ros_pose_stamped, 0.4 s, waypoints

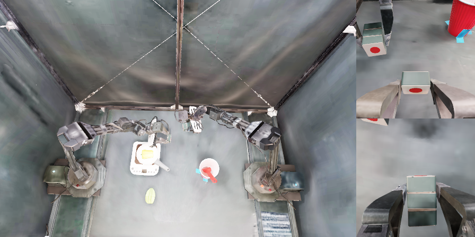R 284 -56 72, -8 46 -89, 99 14 -2, 36. L 209 43 83, -8 -83 -56, -100 8 3, 36. Camera -220 5 1234, 43 -1 -90, 2 -100 2
right_pose: {position: {x: 0.2840, y: -0.0559, z: 0.0716}, orientation: {x: -0.637, y: -0.733, z: -0.149, w: 0.185}}
right_gripper: {position: 0.0356}
left_pose: {position: {x: 0.2091, y: 0.0428, z: 0.0829}, orientation: {x: 0.603, y: -0.643, z: 0.312, w: 0.354}}
left_gripper: {position: 0.0363}

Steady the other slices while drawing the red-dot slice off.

right_pose: {position: {x: 0.2408, y: -0.1620, z: 0.0664}, orientation: {x: -0.762, y: -0.603, z: -0.182, w: 0.154}}
right_gripper: {position: 0.0221}
left_pose: {position: {x: 0.1522, y: 0.0098, z: 0.0969}, orientation: {x: 0.446, y: -0.755, z: 0.240, w: 0.417}}
left_gripper: {position: 0.0216}
